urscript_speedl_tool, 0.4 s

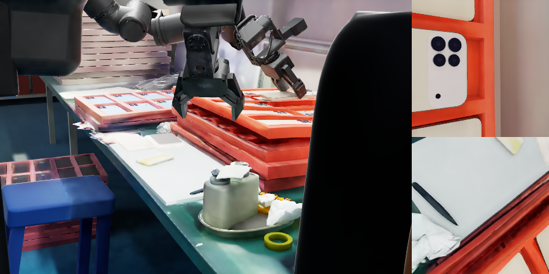R 9 214 940, 7 84 54, 99 1 -14, 89. L 244 244 1364, 56 79 24, 39 0 -92, 79. Camera 403, 0 26 96, 100 -1 0

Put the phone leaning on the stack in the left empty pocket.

speedl(in_tool([0.000, 0.000, 0.000, 0.00, 0.00, 0.00]), a=5) # right
rq_move(41) # right
speedl(in_tool([0.039, -0.001, 0.062, -0.01, -0.06, 0.00]), a=5) # left
rq_move(95) # left
